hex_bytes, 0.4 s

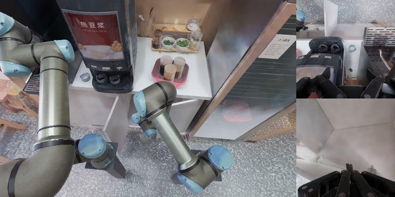R 147 1216 628, 69 52 51, 42 -86 31, 0. L -437 590 606, 7 88 47, -99 2 11, 88. Camera 1799, 2 85 52, 100 -2 0

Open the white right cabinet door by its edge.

35A8C171F8A95D4968FEA800800800800800800000
